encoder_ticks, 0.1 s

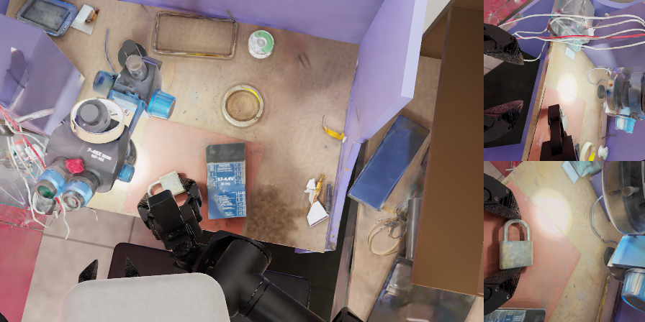R joints -10 -20 64 -108 -39 38 -38, 315 111 13, 59 42 -69, 58 -81 0, 73. L joints 43 41 -52 -121 18 -18 70, 140 175 66, 80 20 -57, 25 -97 0, 57. Camera 197 -81 1254, 16 3 -99, 19 -98 0
1931,1822,2776,819,1606,2480,1613,73,2534,2515,1461,674,2248,1839,2847,57

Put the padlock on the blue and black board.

1934,1783,2746,743,1572,2514,1590,32,2534,2515,1461,674,2248,1839,2847,58
